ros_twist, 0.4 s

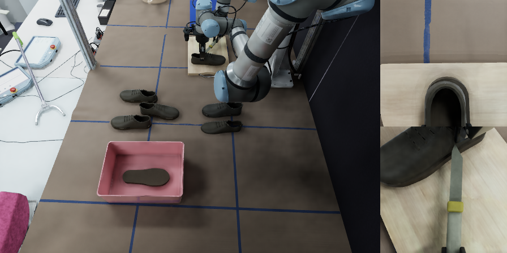R 278 -199 53, 12 22 -97, 88 -47 0, 18. L 361 -40 59, 0 0 -100, 4 -100 0, 48. Camera 382 1123 1031, 2 -57 -82, -100 -3 -1

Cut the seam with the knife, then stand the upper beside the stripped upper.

right_twist: {linear: {x: -0.051, y: -0.012, z: 0.000}, angular: {x: 0.00, y: 0.00, z: 0.00}}
right_gripper: {position: 0.000}
left_twist: {linear: {x: 0.000, y: 0.000, z: 0.000}, angular: {x: 0.00, y: 0.00, z: 0.00}}
left_gripper: {position: 0.008}
